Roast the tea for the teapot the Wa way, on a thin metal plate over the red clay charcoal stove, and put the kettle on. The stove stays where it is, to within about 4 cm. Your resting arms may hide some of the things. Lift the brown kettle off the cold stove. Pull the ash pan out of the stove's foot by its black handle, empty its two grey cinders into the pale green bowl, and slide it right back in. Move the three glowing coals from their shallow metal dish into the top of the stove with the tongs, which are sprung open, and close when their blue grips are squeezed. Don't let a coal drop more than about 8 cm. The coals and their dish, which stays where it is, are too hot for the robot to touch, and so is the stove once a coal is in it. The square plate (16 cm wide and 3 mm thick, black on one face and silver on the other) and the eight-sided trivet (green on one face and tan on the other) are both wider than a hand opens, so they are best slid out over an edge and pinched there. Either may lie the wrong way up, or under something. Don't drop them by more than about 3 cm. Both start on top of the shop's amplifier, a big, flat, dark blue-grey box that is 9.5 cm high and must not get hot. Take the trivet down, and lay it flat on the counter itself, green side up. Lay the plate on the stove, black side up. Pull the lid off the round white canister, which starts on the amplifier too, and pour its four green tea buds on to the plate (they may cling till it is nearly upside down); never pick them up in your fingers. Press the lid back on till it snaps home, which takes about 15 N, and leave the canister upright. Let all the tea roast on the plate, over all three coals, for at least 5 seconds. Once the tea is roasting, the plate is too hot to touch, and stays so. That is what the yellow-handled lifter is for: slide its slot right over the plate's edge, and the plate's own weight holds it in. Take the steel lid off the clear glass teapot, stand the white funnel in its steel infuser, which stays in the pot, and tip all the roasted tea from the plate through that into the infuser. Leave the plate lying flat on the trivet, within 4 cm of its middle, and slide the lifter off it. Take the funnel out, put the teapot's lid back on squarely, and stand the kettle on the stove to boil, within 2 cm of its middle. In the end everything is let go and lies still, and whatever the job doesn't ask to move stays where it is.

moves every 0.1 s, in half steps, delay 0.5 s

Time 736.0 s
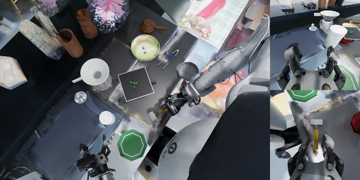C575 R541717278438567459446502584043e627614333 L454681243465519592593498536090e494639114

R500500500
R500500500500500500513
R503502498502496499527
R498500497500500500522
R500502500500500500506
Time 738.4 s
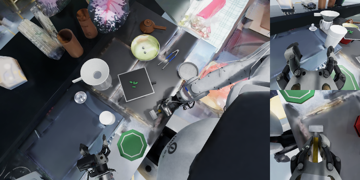C575 R535720277437567462450502587017e636629322 L454681243465519592593498536090e494639114

R540472613503506498490
R546458636509510496490
R542440631509514496490
R516438626505518496490
R490448628505524496490
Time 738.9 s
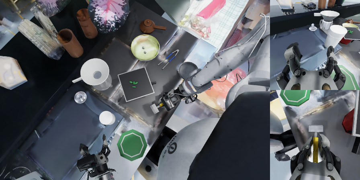C575 R537713286435565462452503588017e622608335 L454681243465519592593498536090e494639114

R466468584504518499490e512478486
R453486538503508500490e516506498
R456494506
R469496499
R488500494
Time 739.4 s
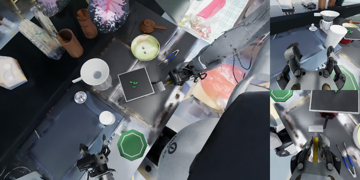C575 R545702316433569472464503593017e607580334 L454681243465519592593498536090e494639114

R494498495
R496498498
R496498498
R498498497
R498498497
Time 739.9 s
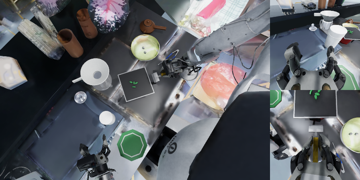C575 R538700324432570477470501595017e609579333 L454681243465519592593498536090e494639114

R498498497
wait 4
R488498494
R479494489498498501490
R476496488
R477500490
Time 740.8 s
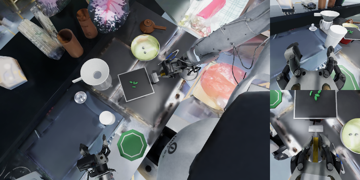C575 R537699324432569477470502595017e609579333 L454681243465519592593498536090e494639114

R482500493
R489498496
R494490499
R496482498
R490484497
R485494497
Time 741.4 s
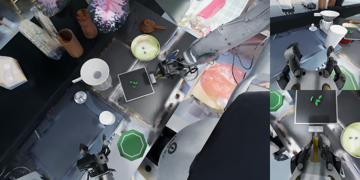C575 R532699322431569476469502595017e609580334 L454681243465519592593498536090e494639114

R481498495
R480500493
R486500495
R495498496
hold
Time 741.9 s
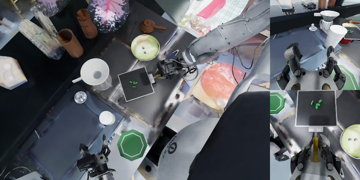C575 R530696321432569476469502595017e608579333 L454681243465519592593498536090e494639114

hold
hold
hold
R502474503498500507490
R505450504495500514490
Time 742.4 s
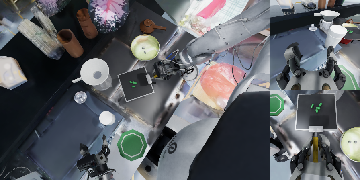C575 R527696320432569476469502595017e608580334 L454681243465519592593498536090e494639114

R504432505498500511490
R500426503
R492422503
R488422504503502500490e516444448
R476430508502508499490e516458455
R464436509503510500490
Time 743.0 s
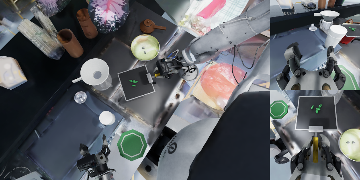C575 R528690320428564474469503595017e610576331 L454681243465519592593498536090e494639114

R448448514503514500490
R438458514502516499490
R437470516502516496490
R438480517502516493490
R454488515502510493490
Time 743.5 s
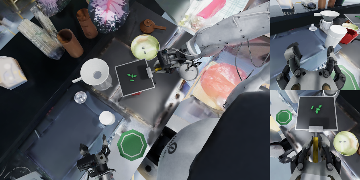C575 R525672321427564478473503596017e611563321 L454681243465519592593498536090e494639114

R470492510502504496490e490504507
R486496505e502506506
R492496503
R497498502
hold
